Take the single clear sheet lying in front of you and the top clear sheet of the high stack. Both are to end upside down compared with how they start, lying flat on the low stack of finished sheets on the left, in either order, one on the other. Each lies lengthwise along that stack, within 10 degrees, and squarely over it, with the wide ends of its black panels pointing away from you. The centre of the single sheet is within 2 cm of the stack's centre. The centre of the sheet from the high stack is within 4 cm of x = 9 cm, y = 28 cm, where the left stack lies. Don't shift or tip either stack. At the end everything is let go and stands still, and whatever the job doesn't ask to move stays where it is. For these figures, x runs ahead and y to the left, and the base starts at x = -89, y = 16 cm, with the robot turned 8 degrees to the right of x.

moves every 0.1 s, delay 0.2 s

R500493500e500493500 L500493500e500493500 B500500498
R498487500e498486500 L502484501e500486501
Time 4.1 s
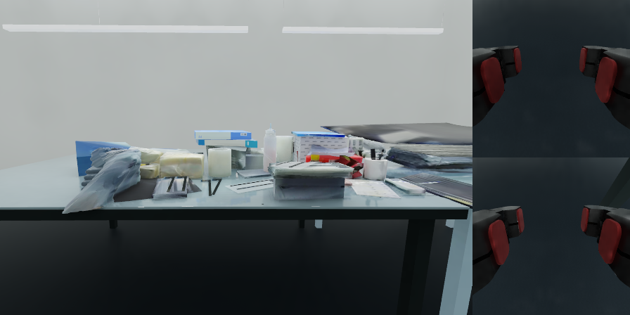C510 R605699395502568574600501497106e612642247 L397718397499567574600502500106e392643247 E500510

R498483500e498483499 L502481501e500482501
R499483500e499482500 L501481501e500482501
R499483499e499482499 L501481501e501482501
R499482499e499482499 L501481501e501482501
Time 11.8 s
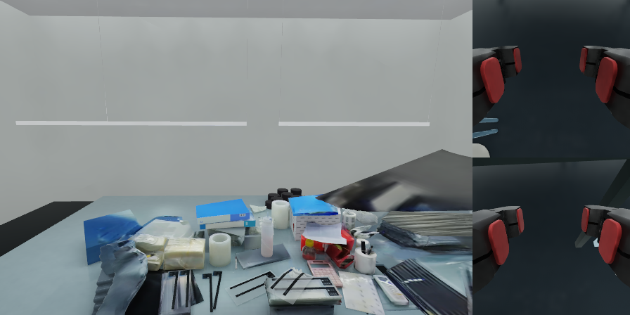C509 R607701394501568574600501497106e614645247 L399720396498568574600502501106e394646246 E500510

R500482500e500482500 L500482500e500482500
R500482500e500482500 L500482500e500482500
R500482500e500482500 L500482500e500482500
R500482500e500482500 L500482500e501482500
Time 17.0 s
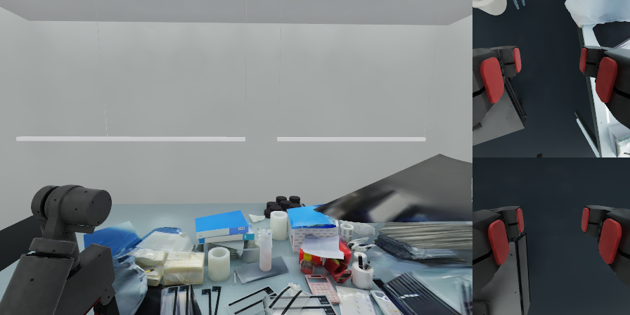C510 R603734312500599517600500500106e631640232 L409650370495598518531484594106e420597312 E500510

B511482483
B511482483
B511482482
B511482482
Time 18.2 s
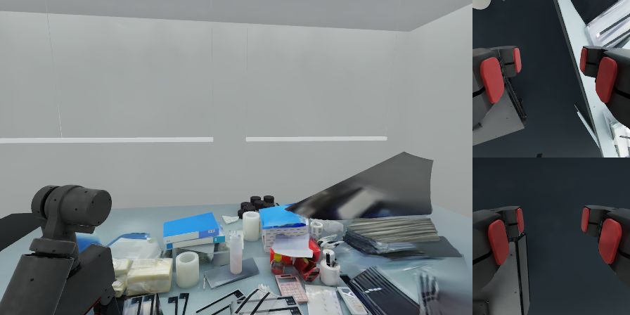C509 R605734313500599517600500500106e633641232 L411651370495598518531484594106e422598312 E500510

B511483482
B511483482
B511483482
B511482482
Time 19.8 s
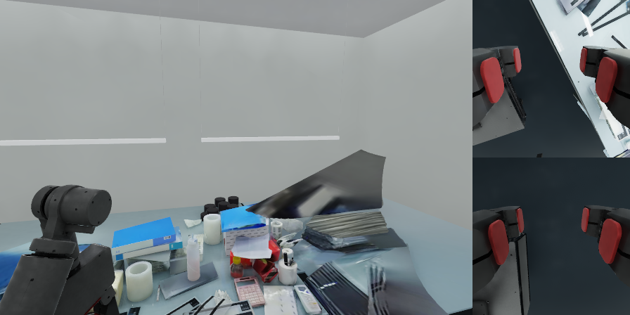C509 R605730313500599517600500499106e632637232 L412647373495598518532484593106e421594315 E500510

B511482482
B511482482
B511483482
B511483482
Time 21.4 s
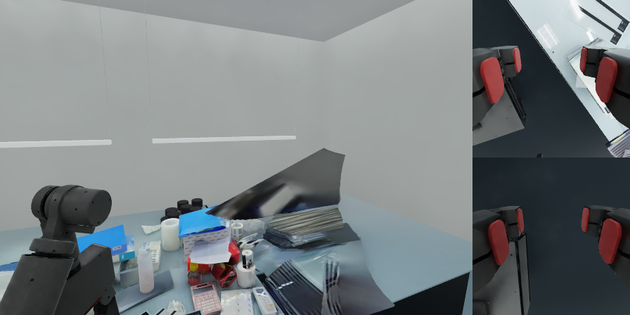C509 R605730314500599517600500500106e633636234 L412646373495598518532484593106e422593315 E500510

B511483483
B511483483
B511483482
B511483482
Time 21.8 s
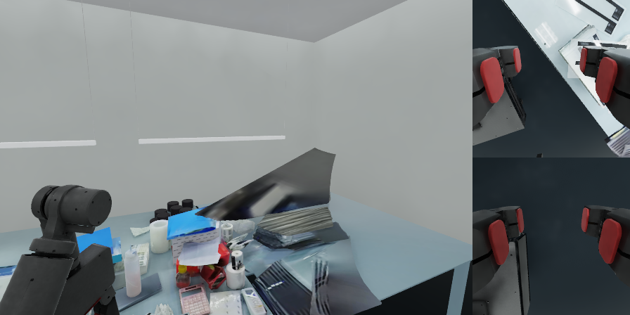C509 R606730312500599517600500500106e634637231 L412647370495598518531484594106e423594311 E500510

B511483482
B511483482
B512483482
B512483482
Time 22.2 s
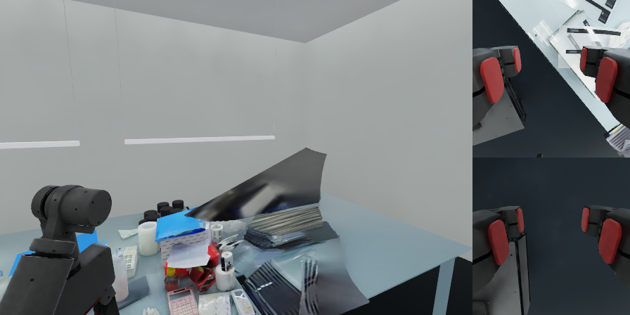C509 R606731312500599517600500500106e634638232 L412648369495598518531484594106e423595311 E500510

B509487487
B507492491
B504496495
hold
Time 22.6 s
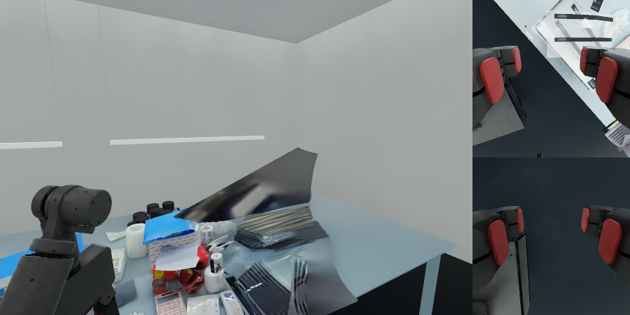C509 R604731312500599517600500499106e631638232 L411648372495598518532484593106e420595314 E500510

hold
hold
hold
E753645
E753645
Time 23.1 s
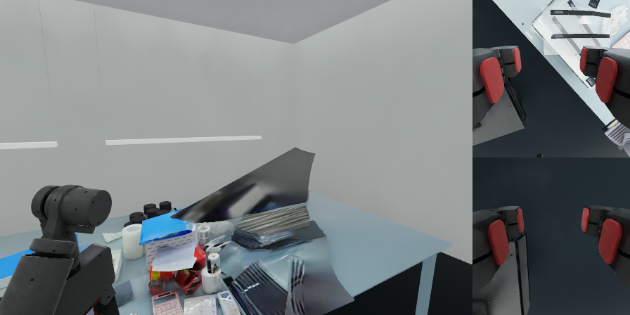C509 R603731312500599517600500499106e630638232 L410648372495598518532484593106e420595313 E505513

E710603
E639532
E568502
E517500
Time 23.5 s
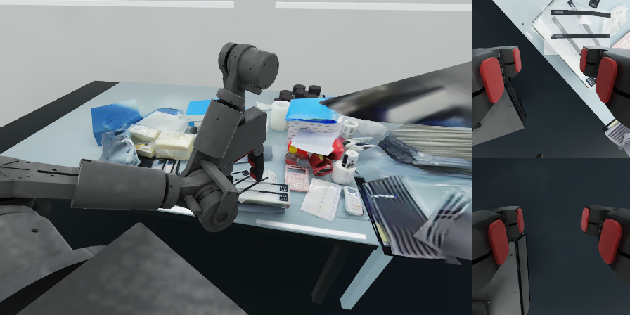C537 R626724231510599514580500440106e600631150 L506641393507598518581484556106e479588341 E540538

hold
hold
L498501504498500504500
L496503508496499507500
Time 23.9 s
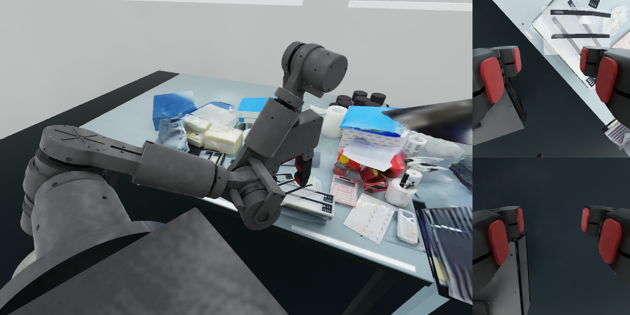C538 R622724204513599511563500423106e578630132 L544641390511598515592484535106e506587346 E550539

L495505513494498509500
L494507515493498510500e494467531
L493511518492498509500e489465534
L492515520492498508500
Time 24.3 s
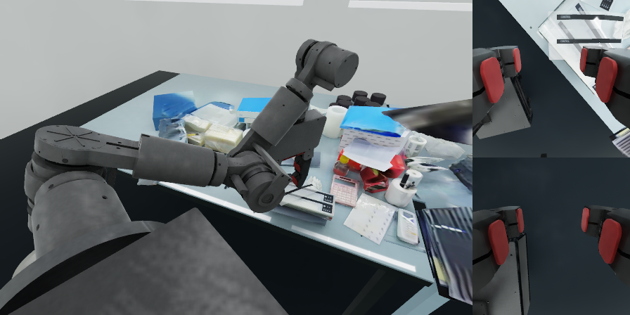C538 R622724204513599511563500423106e578630132 L542644395498600508593499538106e505577353 E550539

L492517521494499504500
L493518520495499500500
L494516514497500499500
L496511509498500499500e489503514
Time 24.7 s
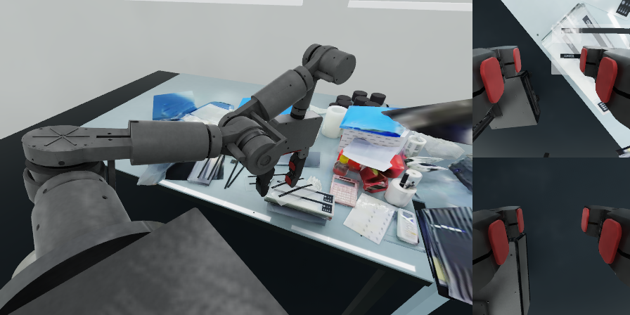C538 R622724204513599511563500423106e578630132 L538651403490600498592510539106e501566364 E550539

L498505504e492502510
hold
hold
hold
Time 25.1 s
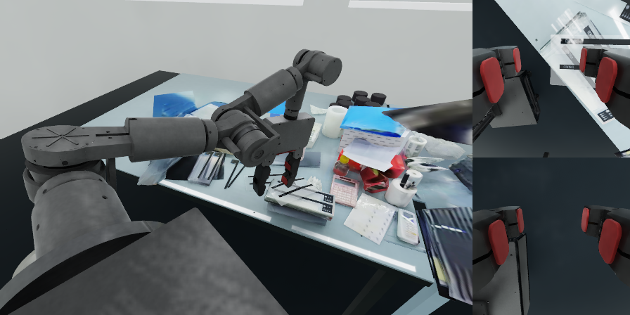C538 R622724204513599511563500423106e578630132 L537654406492600497592509539106e498565368 E550539

hold
L500501500
L500503500
L500504500
L500502500
L500502500e496506505
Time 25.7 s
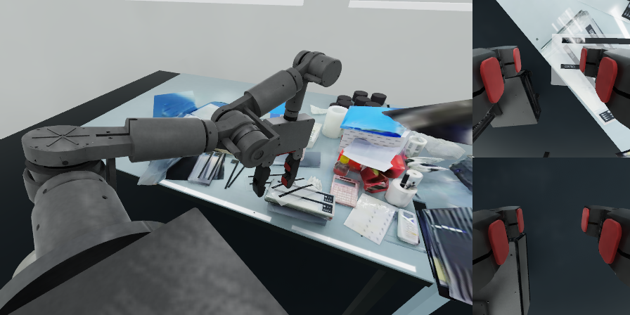C538 R622724204513599511563500423106e578631132 L537655405491600496592510539106e498566368 E550539

L500503500e495508505
L500504500
Re498496501 L501503501
Re497491500 L500503500
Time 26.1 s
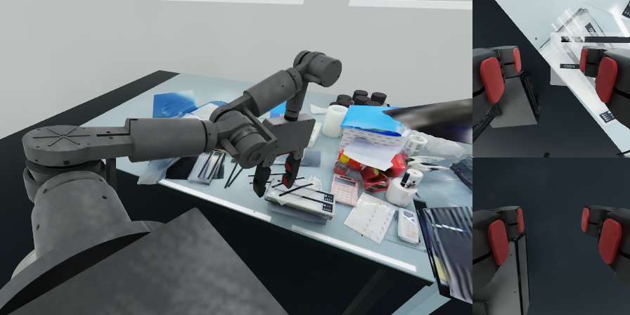C538 R620721199513598511563500423106e575629127 L536654401491600496592509538106e496564365 E550539

R500495500 L500502500e497506502
R500498501 L500503500e496508503
R500503500e498495499 L500503500
Re497490499 L500503500
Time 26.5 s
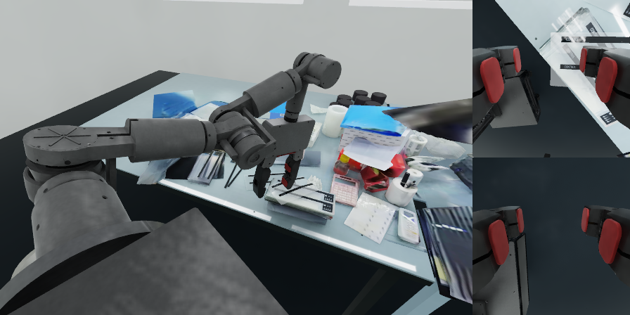C538 R620721199514598511563499423106e575629127 L537654401491600496592509538106e495565366 E550539

R500496500 L500502500e498506500
L500504500e497509501
R500503500e499495499 L500504500
Re498490499 L499503500
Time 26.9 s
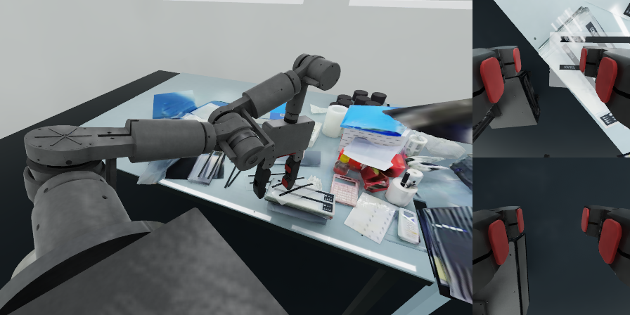C538 R621721199514598511563499423106e575629127 L537655401492600496592509538106e495566366 E550539

R500497500 L500502500500500499500e498506500
L500503501e498508500
L500500500
L500500500
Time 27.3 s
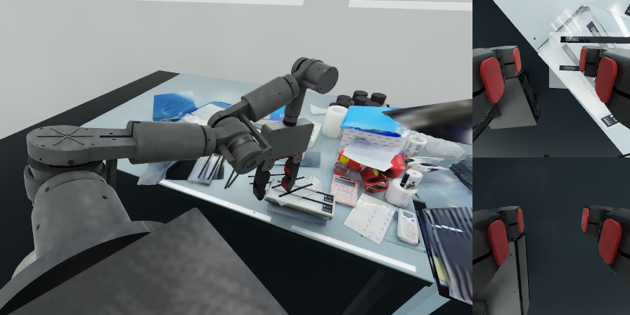C538 R622723204513599510563500423106e578630132 L538659405493600496592508539106e495570371 E550539

hold
L499500500
L500498500
L500497500
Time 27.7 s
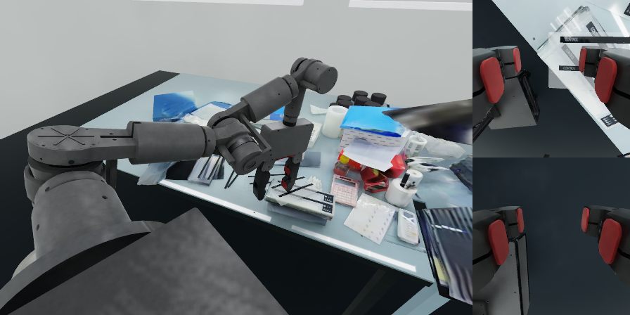C538 R622723204513599511563500423106e578630132 L538659405493600496592508539106e495570371 E550539

hold
hold
L499497500
L499494500
L500496500501500499470
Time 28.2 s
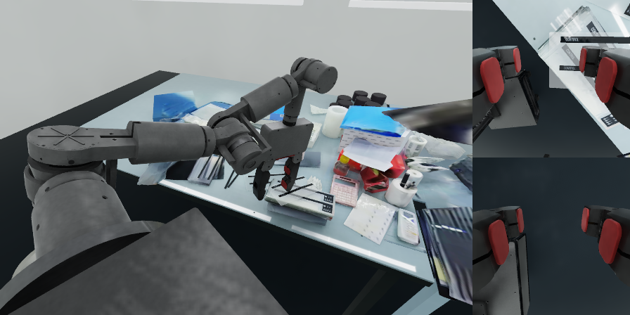C538 R622723204513599511563500423106e578630132 L538658405492600496592509539106e495571371 E550539

L500499500501500498470
L498502499501500498491
L499503500502500497473
L499505500502500496488
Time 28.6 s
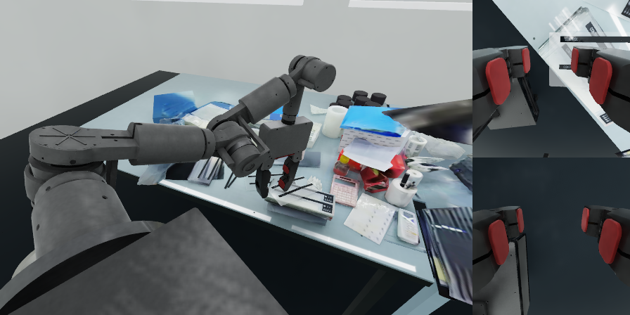C538 R622723204513599511563500423106e578630132 L538657405494600497592506539068e494574371 E550539

L499506500501500496500
L499504500
L499503500501500499488
L500504500501500500506e495505503
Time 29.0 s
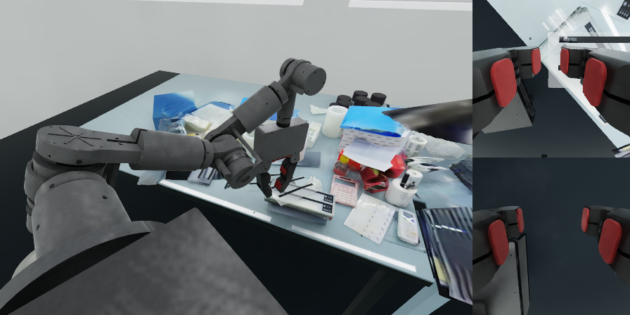C538 R622723204513599511563500423106e578630132 L538659405500600499592501539028e492582371 E550539

L499505500e495502504
L500503500
L500503500500500500509
L500503500
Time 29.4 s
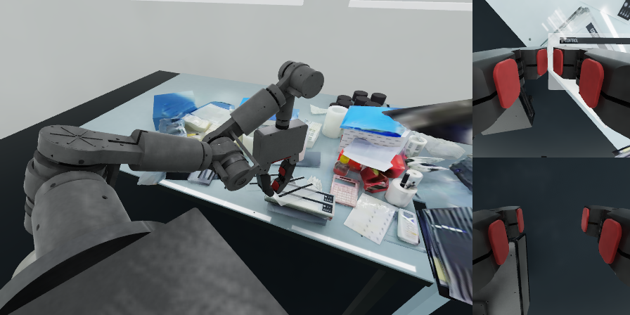C538 R622723204513599511563500423106e578630132 L537660406500600500592500539016e490584371 E550539

L500503500500500500487
L500503500500500500490
L500503500500500500507
L500502500500500500513
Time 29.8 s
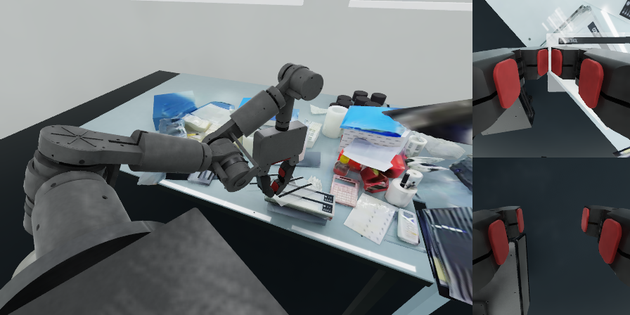C538 R622723204513599511563500423106e578630132 L537662405500600500592500539008e490585371 E550539

L500502500500500500491
L500503500500500500492
L500503500500500500505
L500501500500500500494
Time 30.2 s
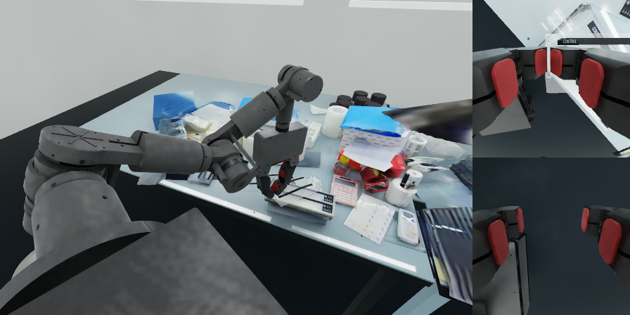C538 R622723204513599511563500423106e578630132 L538663405500600500592500539007e490585371 E550539

L500501500
hold
hold
hold
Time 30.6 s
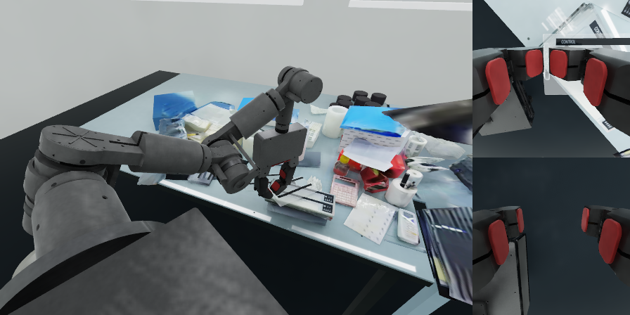C538 R622723204513599511563500423106e578630132 L538663405500600500592500539002e490586371 E550539

hold
hold
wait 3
L501486501501500496498
L503472502503500492498
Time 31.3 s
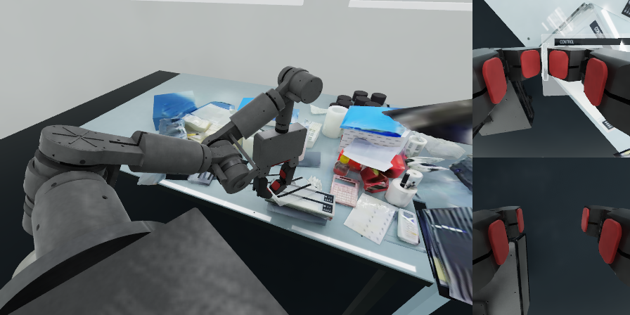C538 R622723204513599511563500423106e578630132 L538663405500600500592500539002e489586371 E550539

L505458503505500490498
L507450504505499489498
L512447507506499489498
L514447508507500491498
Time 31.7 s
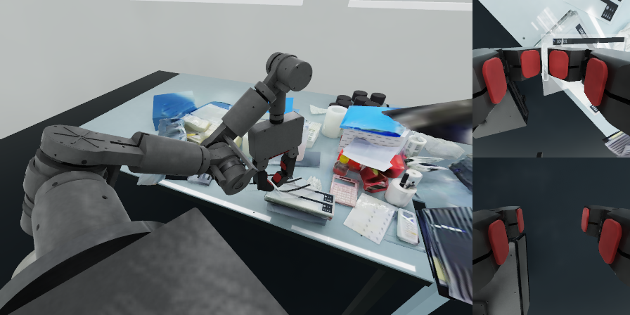C538 R622723204513599511563500423106e578630132 L539651406512599505591488539002e488587371 E550539

L514447509507500491498
L514446510507499491498
L512446509508499490498
L511444508508500490498e497480509
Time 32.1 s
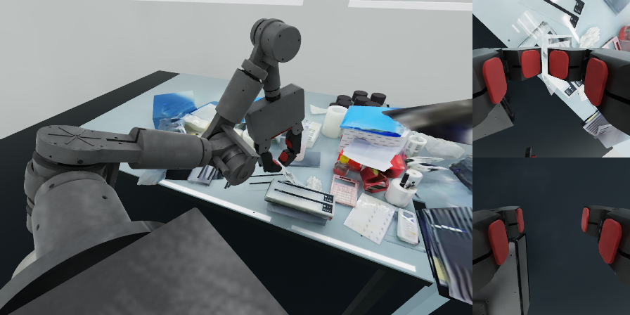C538 R622723204513599511563500423106e578630132 L545629410525596514588471538002e490581373 E550539

L509445508508502490498e494479511
L509445509509503490498
L503462516510507495498
L497478523510512499498
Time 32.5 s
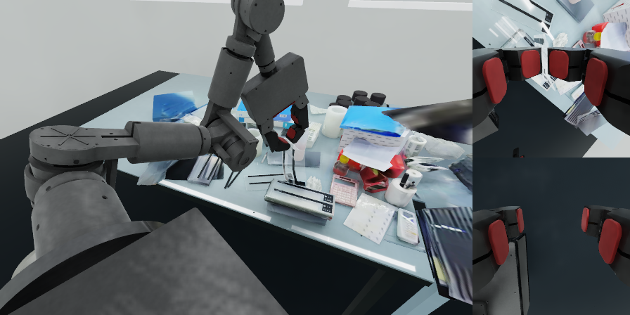C538 R622723204513599511563500423106e578630132 L550603414541587526582452531002e488572377 E550539

L485491525509515502498e467497525
L477498524508517504498e459498527
L473500523508518504498
L473500522507518503498
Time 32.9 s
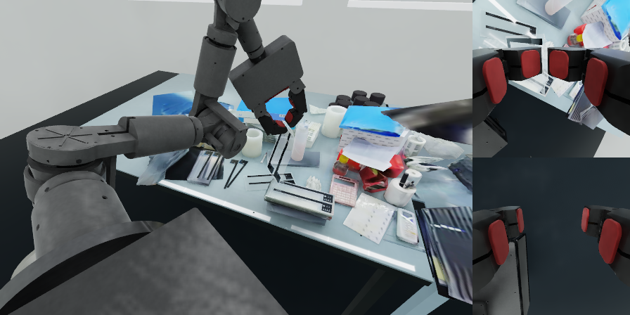C538 R622723204513599511563500423106e578630132 L545597424546584529587451506002e479569384 E550539

L471501522507517503498
L471500522507517503498e452496517
L472500523507518503498e449493516
L473501523508518503498
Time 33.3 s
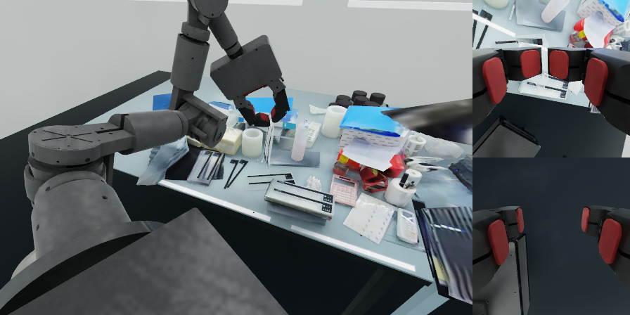C538 R622724204513599511563500423106e578630132 L534597433549583525587455478002e463569391 E550539

L475503522509517504498
L476504522509516504498
L477506522510516505498e468497503
L477508521511515505498e469499502
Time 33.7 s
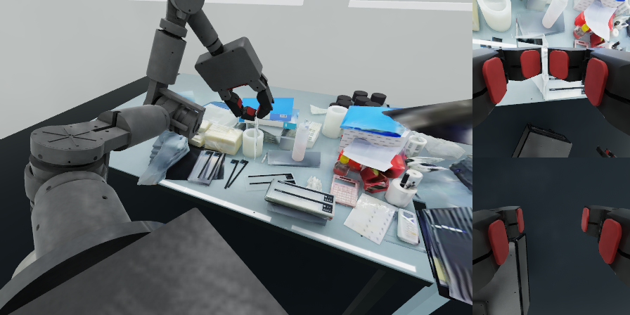C538 R622724204513599511563500423106e578630132 L523598443551583523580465451002e447568395 E550539

L478509520511515505498
L478510520511515505498
L478510520511515504498
L478511519511515504498
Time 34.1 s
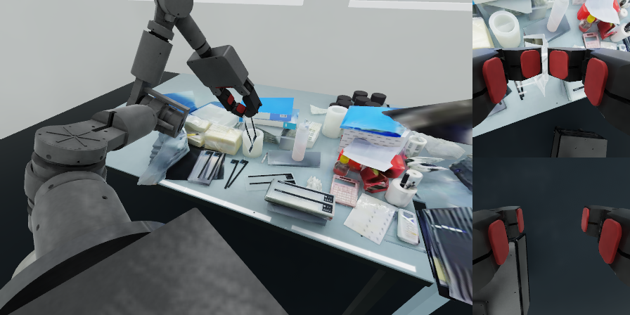C538 R622724204513599511563500423106e578630132 L514602452550583525568480429002e436568396 E550539

L479511519512515504498
L479511520512515504498
L477510521511515505498
L477510521510515505498
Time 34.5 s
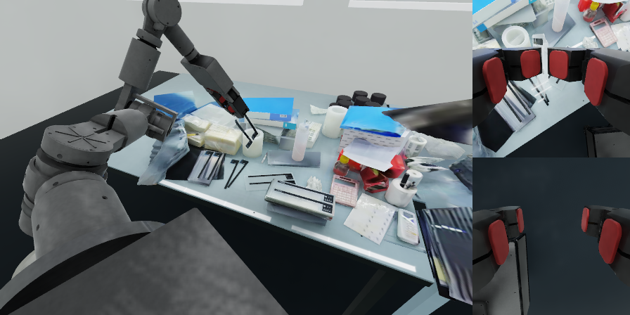C538 R622724204513599511563500423106e578630132 L505607460552581528550498414002e427571394 E550539

L477509521510515506498
L477509521509515508498
L477508522509514509498
L477506522509513510498
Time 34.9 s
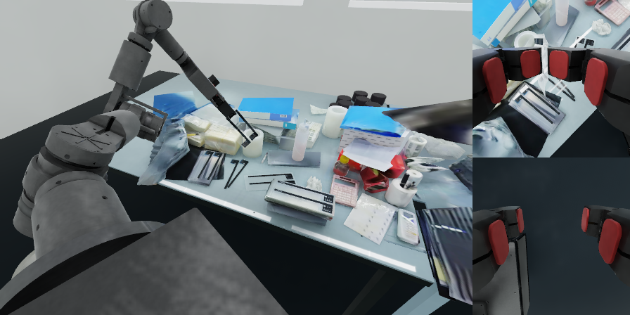C538 R622724204513599511563500423106e578630132 L495611469550582528529514405002e421569394 E550539

L477507521509512512498
L478506521510511513498
L478506521511509513498
L478507521511508514498
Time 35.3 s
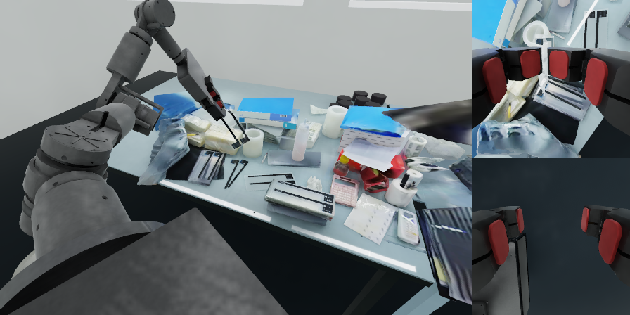C538 R622724204513599511563500423106e578630132 L486614478542585531507531405002e420564394 E550539

L478509521511507515498
L479508520512506515498
L478508520513504514498
L477508520513503514498
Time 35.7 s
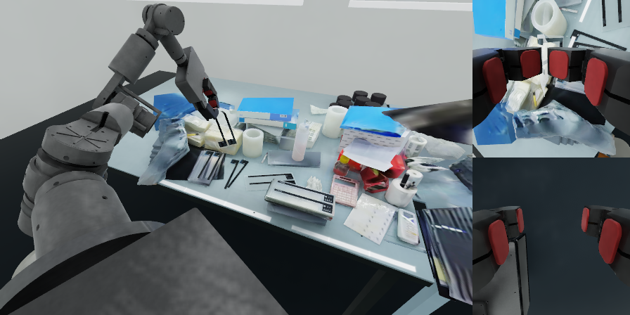C538 R622724204513599511563500423106e578630132 L478617486530586540492544411002e418564394 E550539

L483507514510502511498
L489505509507501507498
L494502505503500503498
L498501502
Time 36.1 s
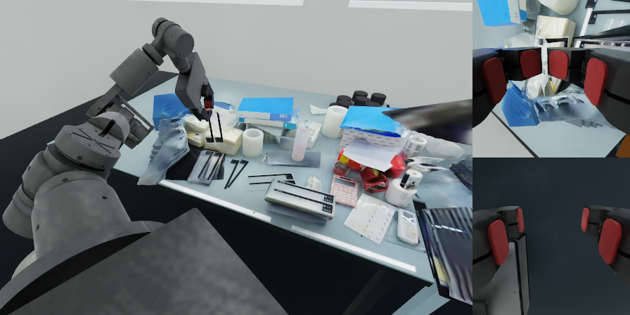C538 R622724204513599511563500423106e578630132 L471620492517583553480556420002e414568392 E550539

hold
hold
hold
hold
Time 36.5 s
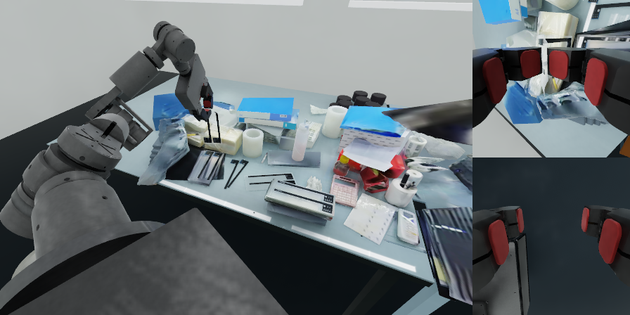C538 R622724204513599511563500423106e578630132 L470620493516582555479557421002e414569392 E550539

L500511501
L500523503500500501498
L499531497499501502498
L499533492497501501498
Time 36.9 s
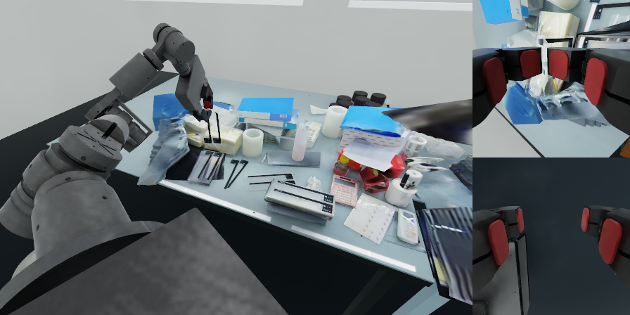C538 R622724204513599511563500423106e578630132 L469624494515582555479557421002e413572391 E550539

L495524478
L493513466498500501499
L491516463497500502500
L491522466495500502500
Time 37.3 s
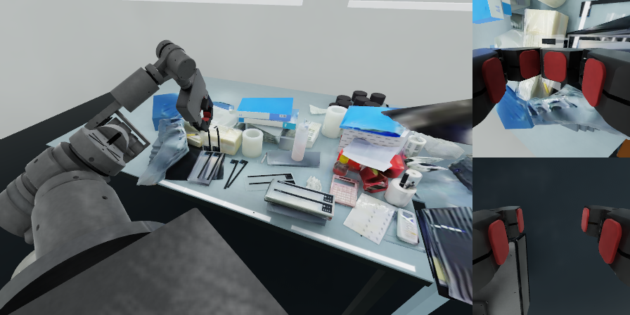C538 R622724204513599511563500423106e578630132 L469633488515584553478555420001e411578389 E550539

L492527468494500502500
L493527470494500501500
L493529472495500501500
L493530473496500501500
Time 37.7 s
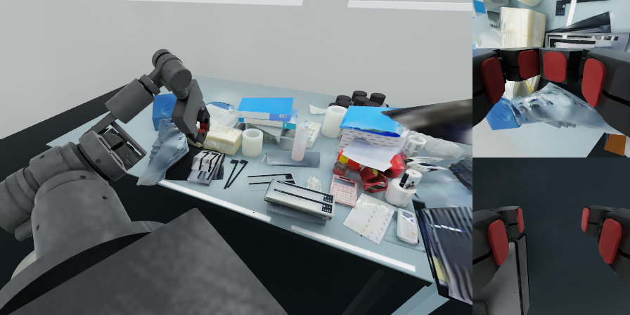C538 R622724204513599511563500423106e578630132 L465643473513588546476548416001e408586384 E550539

L494531474497500501500
L494532475
L494533476
L494534477
